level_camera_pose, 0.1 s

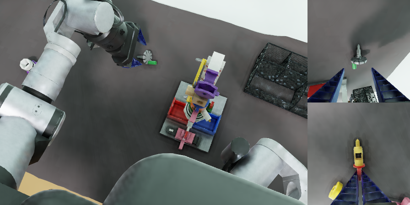R 193 865 56, 0 99 -11, -100 1 7, 8. L -39 829 445, 38 91 15, 21 -24 95, 61. Camera 892, 0 95 33, 100 0 0
R548716264500599489400501507008 L490707361538591515521476595061

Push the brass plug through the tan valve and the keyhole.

R549713264500599489400501508000
